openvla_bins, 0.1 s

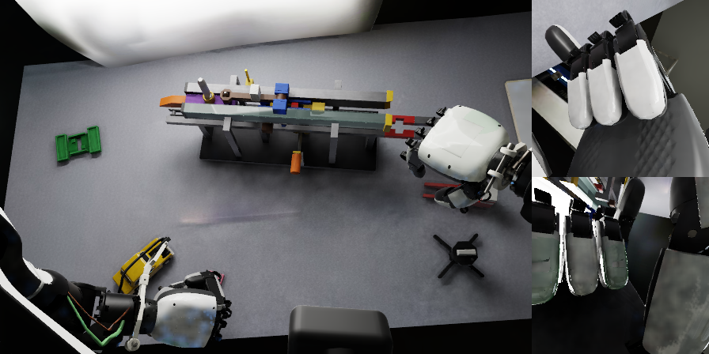R 249 8 689, -49 61 62, 63 74 -23, 29, tips 48 101 69, 50 47 74, 23 76 8, 36 74 -7, 49 74 -22. L -107 201 790, 11 27 96, 96 23 -18, 25, tips 27 -105 64, 26 -54 66, 13 -81 2, 28 -79 -10, 44 -78 -23. Camera 852, -11 -29 -95

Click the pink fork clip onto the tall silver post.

128 128 128 128 128 128 95 128 128 128 128 128 128 128 128 128 128 128 128 128 128 128 129 130 138 128 128 129 82 128 128 128 128 128 128 128 128 128 128 128 128 128 128 128
